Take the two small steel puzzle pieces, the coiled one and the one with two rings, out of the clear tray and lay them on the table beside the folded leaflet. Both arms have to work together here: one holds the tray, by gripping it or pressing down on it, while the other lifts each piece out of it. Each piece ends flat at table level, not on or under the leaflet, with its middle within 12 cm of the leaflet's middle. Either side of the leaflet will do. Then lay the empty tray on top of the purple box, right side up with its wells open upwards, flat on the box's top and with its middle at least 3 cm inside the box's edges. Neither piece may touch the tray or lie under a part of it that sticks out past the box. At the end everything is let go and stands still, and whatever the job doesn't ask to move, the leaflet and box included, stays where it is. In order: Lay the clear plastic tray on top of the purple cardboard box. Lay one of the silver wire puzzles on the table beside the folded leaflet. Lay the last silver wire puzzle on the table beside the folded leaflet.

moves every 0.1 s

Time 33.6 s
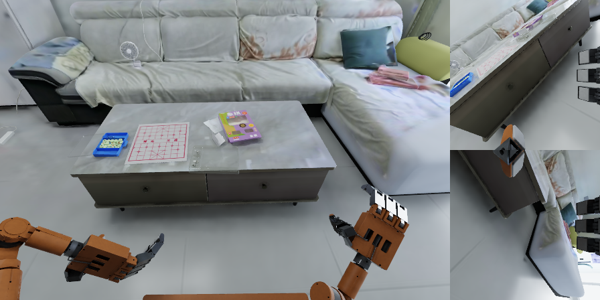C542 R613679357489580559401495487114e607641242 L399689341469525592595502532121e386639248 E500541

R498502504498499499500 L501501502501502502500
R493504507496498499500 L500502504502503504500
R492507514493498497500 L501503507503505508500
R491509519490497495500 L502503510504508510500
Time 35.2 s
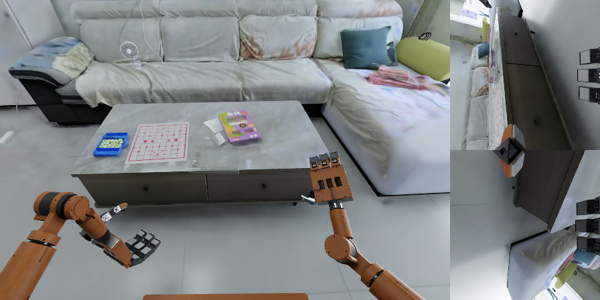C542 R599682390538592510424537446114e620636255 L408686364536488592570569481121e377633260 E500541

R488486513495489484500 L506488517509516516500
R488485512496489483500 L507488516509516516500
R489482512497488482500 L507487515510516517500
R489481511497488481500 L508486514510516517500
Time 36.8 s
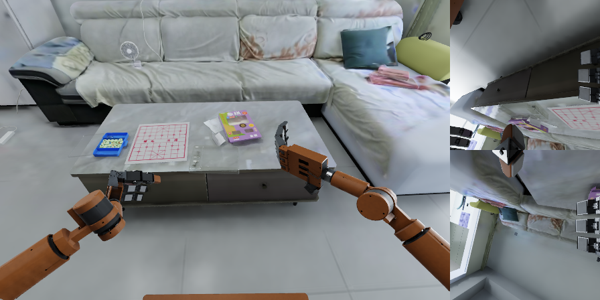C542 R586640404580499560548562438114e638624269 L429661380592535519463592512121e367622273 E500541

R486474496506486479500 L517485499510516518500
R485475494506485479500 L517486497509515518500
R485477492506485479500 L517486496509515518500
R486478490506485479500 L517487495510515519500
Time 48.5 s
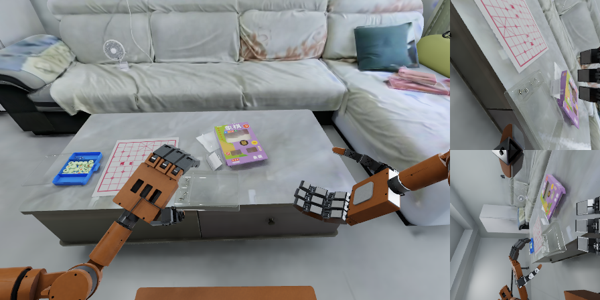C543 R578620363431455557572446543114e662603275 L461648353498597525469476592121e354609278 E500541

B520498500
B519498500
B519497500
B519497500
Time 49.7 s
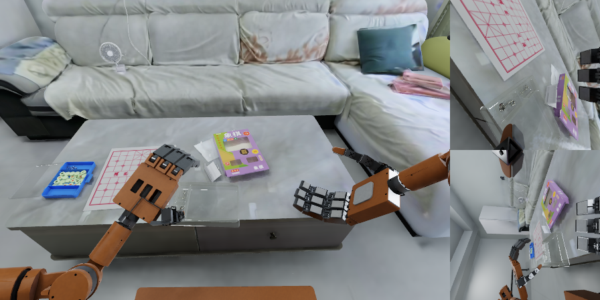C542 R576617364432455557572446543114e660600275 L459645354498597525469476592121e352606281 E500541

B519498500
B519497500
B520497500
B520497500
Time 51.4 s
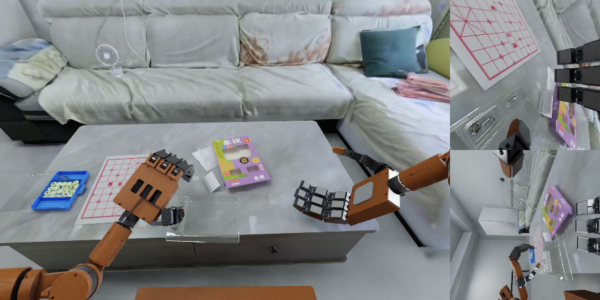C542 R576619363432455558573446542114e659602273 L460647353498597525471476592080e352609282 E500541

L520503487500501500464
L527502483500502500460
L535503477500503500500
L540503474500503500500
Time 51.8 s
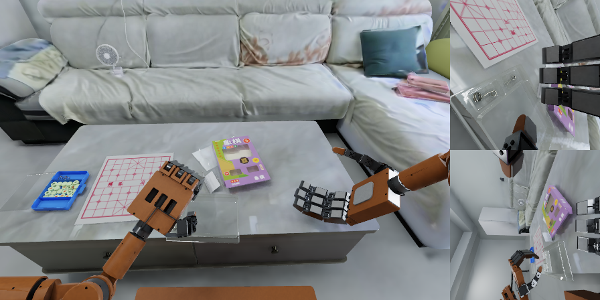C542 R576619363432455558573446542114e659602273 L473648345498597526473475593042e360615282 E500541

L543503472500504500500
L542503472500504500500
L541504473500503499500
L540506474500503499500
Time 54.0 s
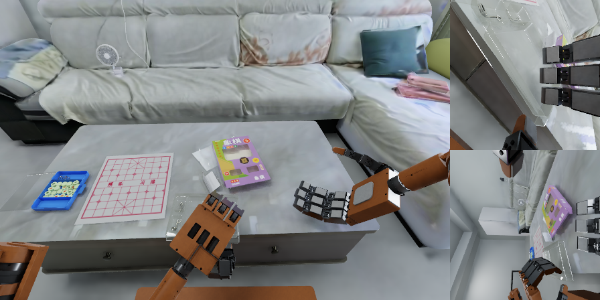C542 R576619363432454558573446542114e659602273 L499663329500597525480475595043e382627277 E500541

L501505500
L500502500
hold
hold
hold
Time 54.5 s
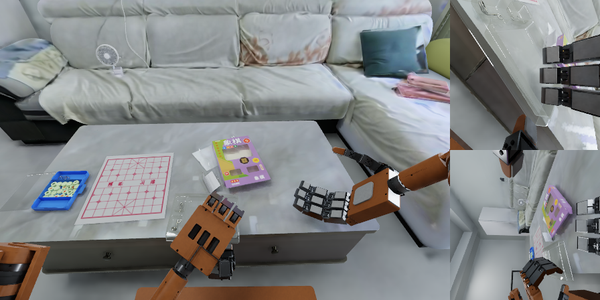C542 R576619363432454558573446542114e659602273 L499663329500597525480475595043e383628277 E500541

L500501500501499500473
L500501500501499500473
hold
hold
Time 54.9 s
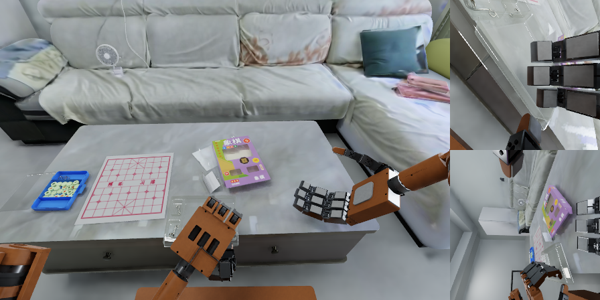C542 R576619363432454558573446542114e659602273 L499664328500597525480475595015e383628276 E500541

hold
hold
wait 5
L500497497502500500500
L500493495504500500500
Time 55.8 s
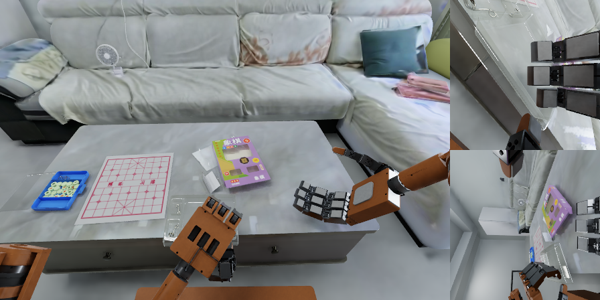C542 R576619363432454558573446542114e659603273 L499663328500596528480473594015e383628276 E500541

L501488493507502498500
Re488514501 L501485491510503496500
Re486517501 L501482490512504494500
R500502499 L502479489512506491500
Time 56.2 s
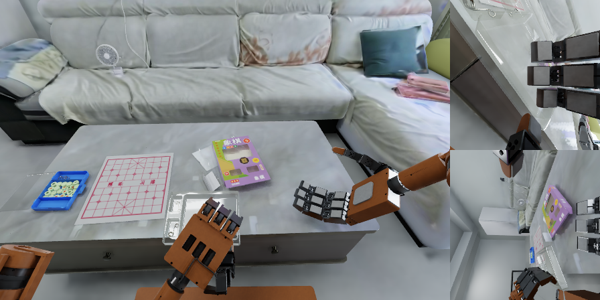C542 R576619363432455558573446542114e656606273 L499656324510591541482461590015e383628276 E500541

L502478489512507489500
L503479489512507489500
Re487513501 L502479490510508489500
Re487514501 L501478489508509489500
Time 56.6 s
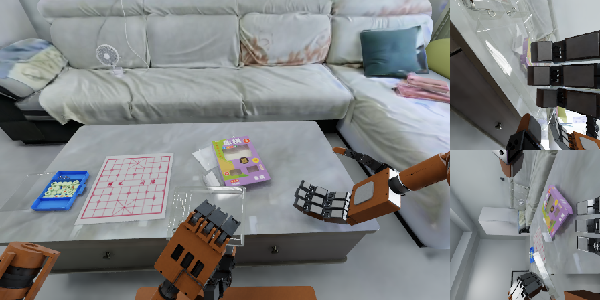C542 R576619363432454558573446542114e655607273 L500646319530580552485450586015e384627277 E500541

L498478489504509488500
L496478489501511487500
L495478490499511488500
L495478490498511488500
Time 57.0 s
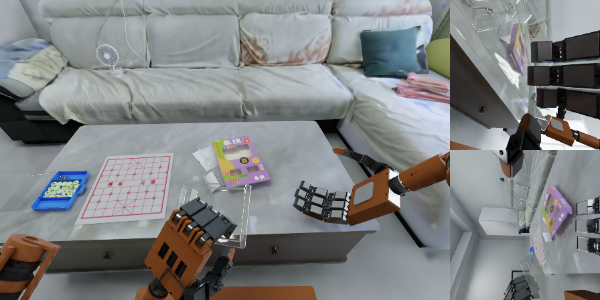C542 R576619363432454558573446542114e654609273 L499636314554572545490453588015e382625281 E500541

Re491509502 L495479492496511488500
Re490509502 L494480496495511488500
L492482502494511489500
L491484507492510490500
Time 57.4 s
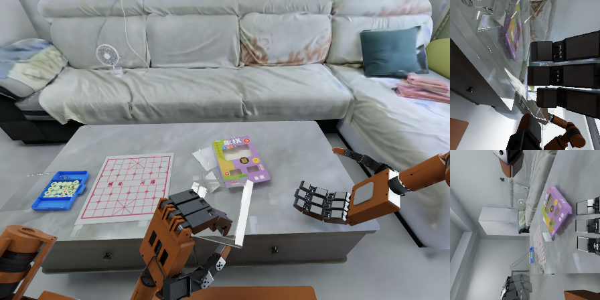C542 R576619363432454558573446542114e652610273 L497628312572563527498462593015e381622284 E500541

L490485509491509490500
L490485509490510490500
R494501497 L491484510490510490500
R488503493500502499500 L491484510491510490500
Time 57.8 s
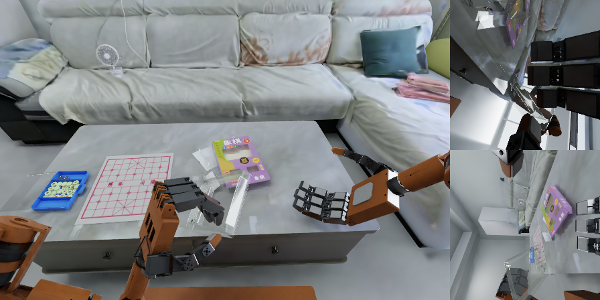C542 R575619362433455558573445541114e650612273 L493621315584553506509476597015e378619288 E500541

R478504487500504499500e485513501 L491485510491510490500
R471505482501504500500e480517502 L491485510490509490500
R462507476501505500500 L491485510490509490500
R457508473501507499500 L491485510490510490500
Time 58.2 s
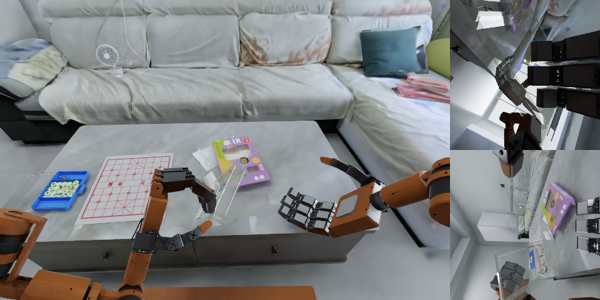C542 R562622354438455564576445534114e638619273 L489614319591538485521488597015e377616290 E500541

R455508471501506499500 L492488514490510491500
R454507471501506499500 L494490518489509491500
R455508472500509501500 L498493524488508492500
R455509471500508500500 L500496528487508492500
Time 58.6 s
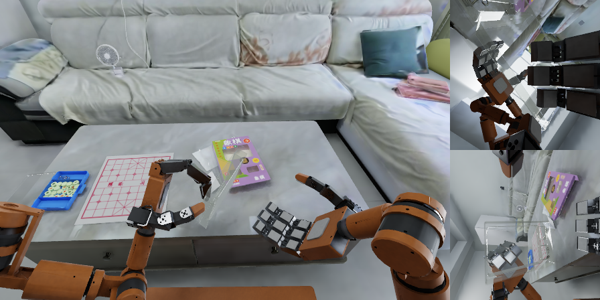C542 R542625342443455568577442526114e598637265 L486610328592521466534502594015e378614293 E500541

R458509484499507499500 L500497529487508492500
R460511496499505499500e486497509 L500498529487508493500
R466509509499503499500e501493524 L501498526489507494500
R472509518 L501498522490506495500
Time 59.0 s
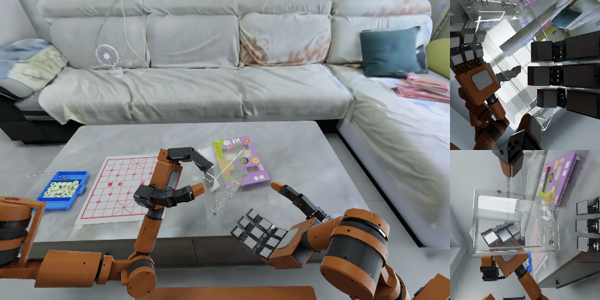C542 R526630342447457573578441523114e588637266 L486608339588504453546514588015e381612295 E500541

R481507517499500499500 L501499516493505496500
R488505512e505492521 L500500511496503498500
R495502506e509494517 L500500505
R499500502
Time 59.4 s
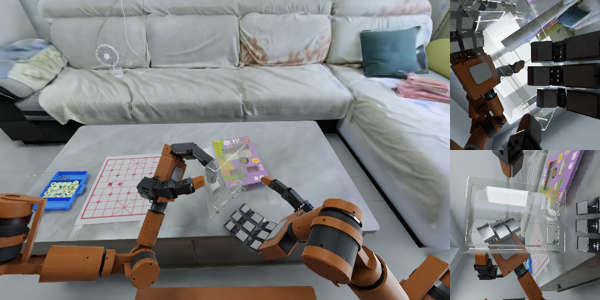C542 R521631346446457573578441523114e589634272 L487608343586499449550517585015e382611296 E500541

hold
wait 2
R492502508 L497500502499501498500
R484502517500499499500 L494500505498503497500
R481500520500498500500e501486526 L494501506498503497500
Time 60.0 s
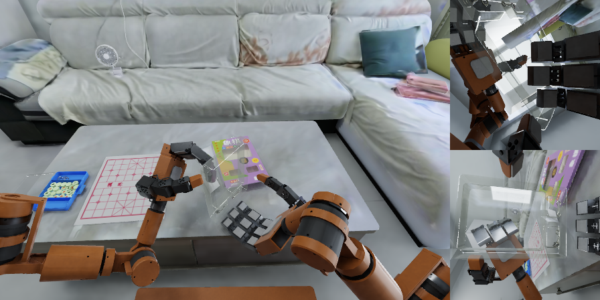C542 R517632351446458573577441523114e587632275 L485608344585495447553517583015e382611296 E500541

R481500520500498500500e504485527 L494501505498503497500
R485499514501498500500 L495502504498502497500
R492499509502500502500 L496504504498500497500
R493499506 L496504504498500498500
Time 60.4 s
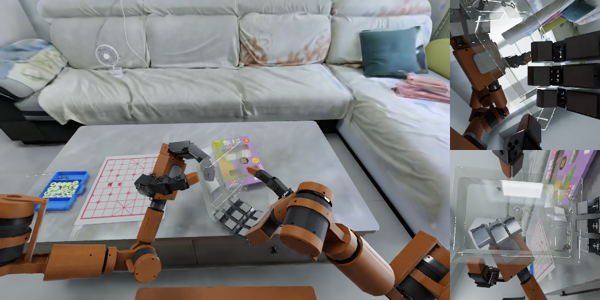C542 R512632357445456571578441524114e588628282 L483608346583490445556517581015e383612296 E500541

R493498506501500502500e506495510 L496504504498500498500
R494498505e508494511 L496504504498500498500
R495499505501499501500 L497505503498500498500
R495499505 L497504503498500498500
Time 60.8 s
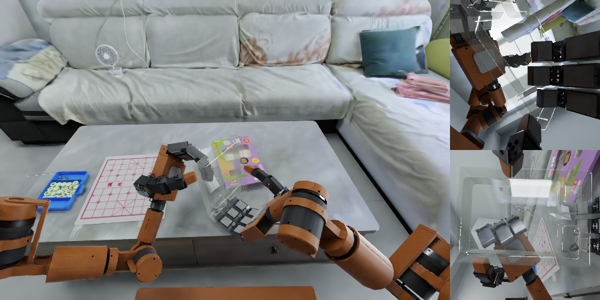C542 R509631359446454571579443523114e589627284 L481610348583486445556518581015e384613295 E500541

R495498505501500501500 L497504503498500498500
R497499503 L496504504497500497500
R498499501 L495503504497500497500
R499499501500500499500e501495507 L495503504497500498500
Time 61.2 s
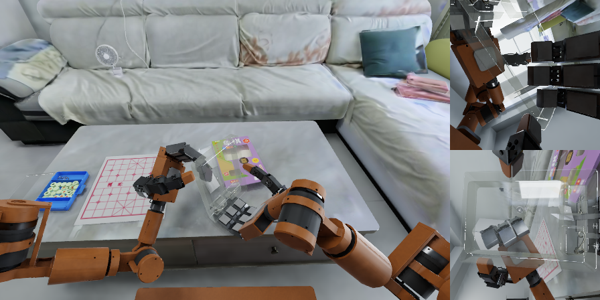C542 R508631360446453570579443523114e589626285 L479611350582480446557519580015e385614294 E500541

R499500501e501495507 L496503505498500497500
R498500501499500499500 L496503505498500497500
L496503504497500498500
R499500501 L496503503497500498500
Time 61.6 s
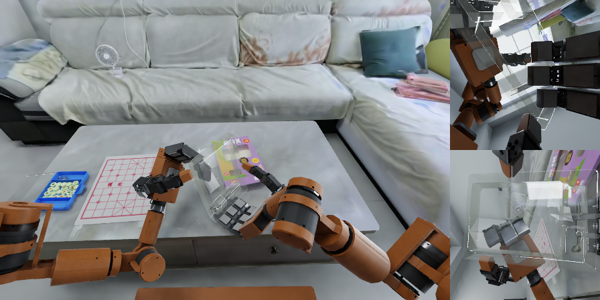C542 R508631361446455571578442523114e589625287 L478612352581475447558519579015e386615294 E500541

R499500501499500499500 L497502503
R499499501 L497502503499500498500
L497502502498500498500
L499501501
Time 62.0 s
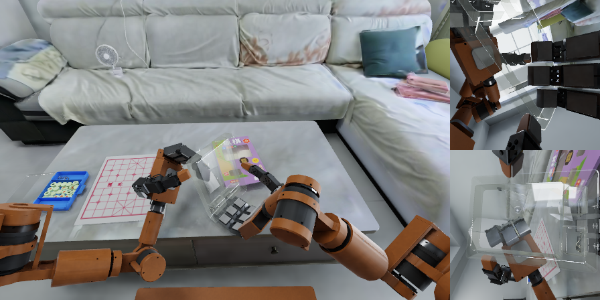C542 R508631361445456571578442523114e588624288 L476612353580472447559520579015e386615293 E500541

hold
hold
hold
R498500503499491500500 L503503494502491501500
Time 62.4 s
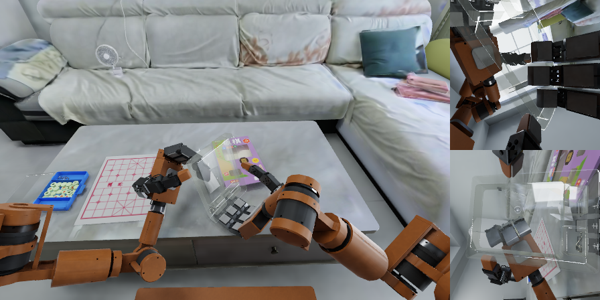C542 R507631360443456569577442527114e589624288 L476613353582473450556520581015e386616293 E500541

R495500507498482500500 L506504489503482501500
R500500508498493501500 L505501492502489501500
R502501505498504502500 L502499497502498503500
R500501502499506502500 L501498500503500504500
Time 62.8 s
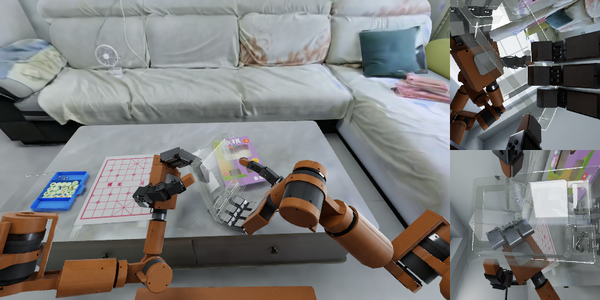C543 R510634360438457565575444534114e595625288 L481617346589477461543519588015e393622285 E500541

R500501502499506501500 L502498500503500504500
R499501502498505501500 L503498500503500504500
R498502503498505501500e486502496 L502498501503500505500
R498502503498505500500e486501496 L502498501503500505500
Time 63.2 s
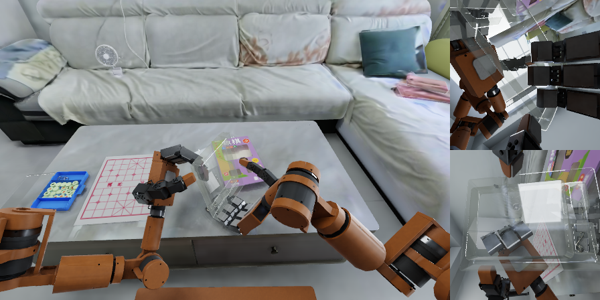C543 R509635361444458571579446529114e591626287 L482616346591485461542518589015e391620286 E500541

R498502501498505500500 L502499500503500505500
R497501502498503499500 L501499501503500503500
R497501502 L499499502502500502500
R497501502499500498500 L499500503
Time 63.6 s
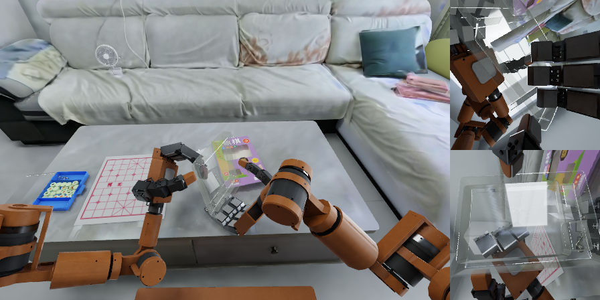C543 R508636362446461575579445528114e587625287 L483615347591490460541516590015e389619288 E500541

R497501502 L498500503501500502500
R497501502499500498500 L498499502501500502500
R498501502499500498500 L498500503501499502500
R498501501499500498500 L499500503502500502500
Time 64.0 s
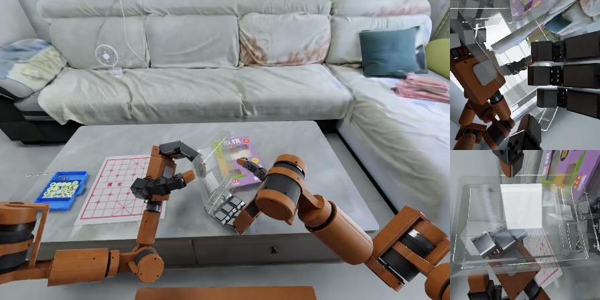C543 R508636363446463575577443528114e585623288 L482615348592494460540516590015e388618288 E500541

R498501501498500498500 L499500503502500502500
R498500502 L498498503501500502500
R497499502 L497498503501500502500
R498500502 L498498504502500502500
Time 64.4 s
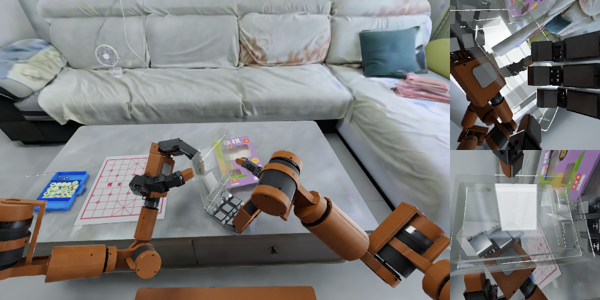C543 R507636363445466576576442529114e584622289 L481614350592497460540515591015e386616289 E500541

R498499502 L498497504501500502500
R504499497501497500500 L501496500501500503500
R510498492502495500500 L504496497502500503500
R514499491502495500500 L505496497503500503500
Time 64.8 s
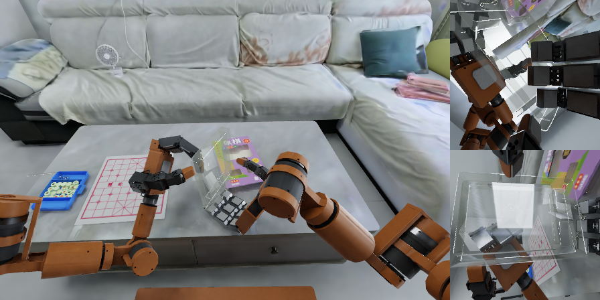C542 R505631365442464573575442531114e583619292 L478609353591502459540515590015e381611296 E500541

R514499491502495500500 L505495497502500503500
R515499492502495500500e516510492 L505495496502500503500
R515500493502495500500e516510491 L505496496502500503500
R509501496 L503498498
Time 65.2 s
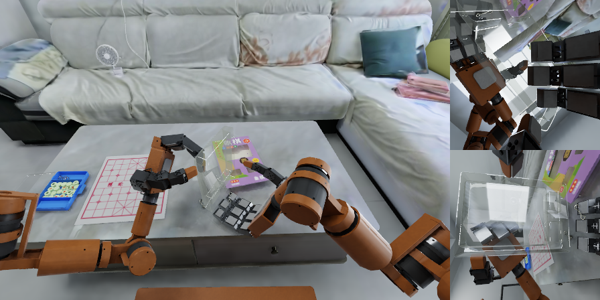C542 R511631362437462567573441535114e589623289 L481608352591507460539514591015e379609297 E500541

R503501500
hold
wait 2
R498500500499502500500 L499499501502500503500
R497501501498505500500 L498498502503500506500
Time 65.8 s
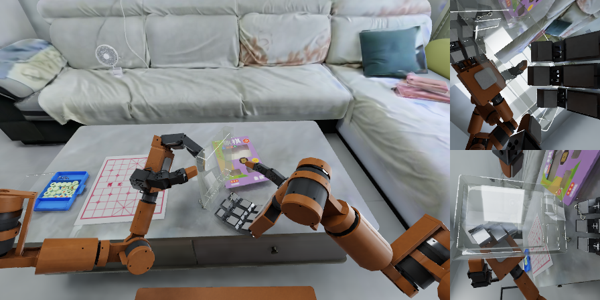C543 R514635358438463569573441535114e593626286 L484611348591511461537514592015e382611292 E500541

R496501502496508500500 L496496503505499509500
R496501502495510499500 L495496503507499512500
R495501504494511500500 L494495504508500514500
R494500505493512501500 L494494505508500516500
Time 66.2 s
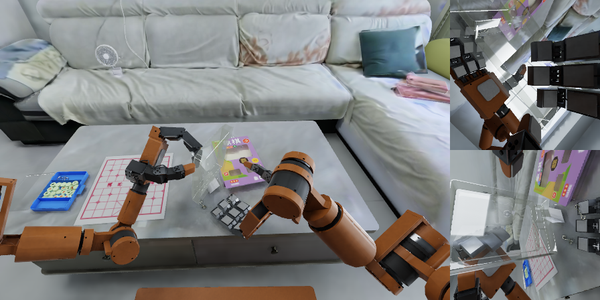C543 R513636360450469581578444527114e584623287 L482609350588532464534511593015e373602295 E500541

R495500505492513501500 L494493505508499516500
R496501506491513502500 L493493504508499515500
R497502506491513503500 L494494504508500515500
R498502505491513503500 L495494504508500515500e477481496
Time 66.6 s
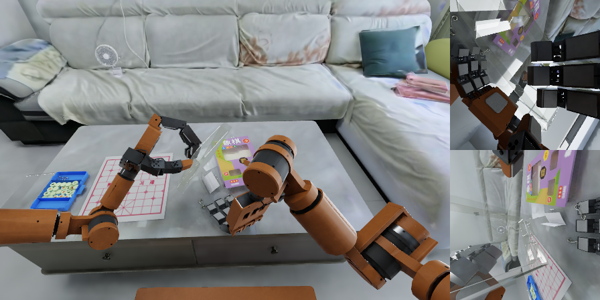C543 R512637362469480593585450517114e574618288 L480606352577556470531508595015e364591297 E500541

R498503505491512503500e489486508 L497496502507499513500e480490493
R499503505492512504500e493487508 L498500500506499511500
R499503505492513505500 L499500500504500508500
R500504504492513506500 L499499500503500506500
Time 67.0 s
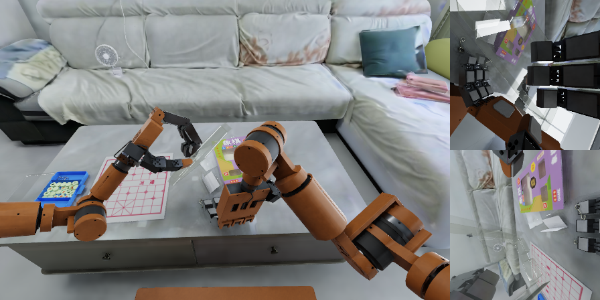C543 R512638364490491599590457505114e569613291 L479606352568569476529505596015e358587295 E500541

R501505503492512507500 L500499500502500503500e493509491
R502506503492512508500 Le494516489
R503505503493512509500e505498505 L499502500
R504505502493511509500e509500505
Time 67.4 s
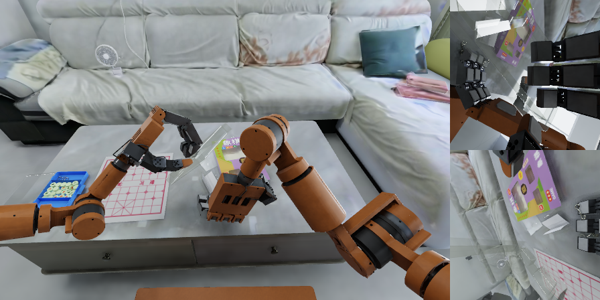C543 R513640365508502600595469493114e568612291 L479606352567571477529504596015e357589292 E500541

R506507501493510510500
R507508501493510512500 Le497510493
R507510499494510514500 Le497513492
R508511498495509515500
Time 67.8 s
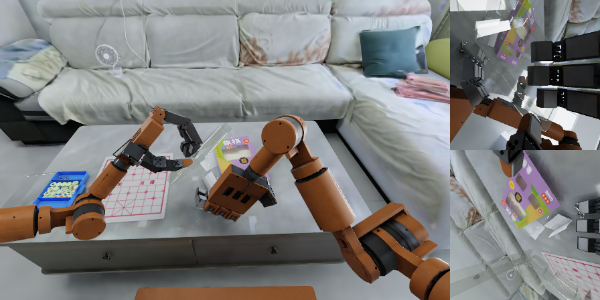C543 R516643366521514597597485481114e572616289 L479606352567571477529504596015e356592291 E500541

R505508499497505508500e517511498
R504508499497504507500e519510500
R505509499497505511500
R505508499497505510500 Le498512492
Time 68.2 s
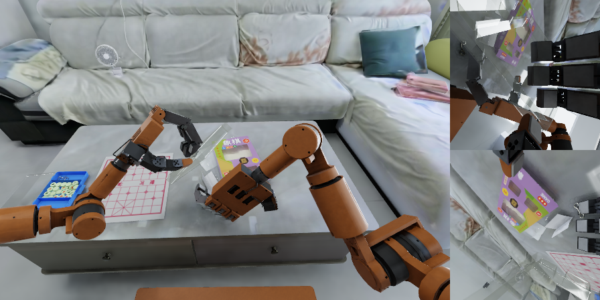C543 R518646365526522594596498474114e579621287 L479605352567571477529504596015e356592291 E500541

R505508499497503508500 Le498512492
R504508500497503509500
R503509500497503508500e516510495
R502506499498502506500e516507498
